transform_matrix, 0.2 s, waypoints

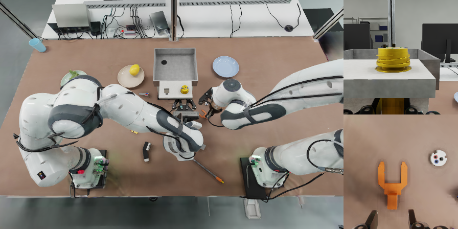R 269 -224 67, -1 1 -100, 73 -69 -1, 40. L 332 -45 209, 100 0 -1, 0 -100 -1, 26. Camera -54 20 937, 35 1 -94, -1 -100 -1
right matrix: 0.688 0.726 -0.008 0.269 0.726 -0.688 0.008 -0.224 0.000 -0.011 -1.000 0.067; gripper: 0.040
left matrix: 0.013 0.001 1.000 0.332 -0.006 -1.000 0.001 -0.045 1.000 -0.006 -0.013 0.209; gripper: 0.026

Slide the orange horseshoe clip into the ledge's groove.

right matrix: 0.687 0.726 -0.004 0.266 0.726 -0.687 0.006 -0.225 0.002 -0.007 -1.000 0.065
left matrix: 0.014 0.001 1.000 0.332 -0.006 -1.000 0.001 -0.045 1.000 -0.006 -0.014 0.209; gripper: 0.000
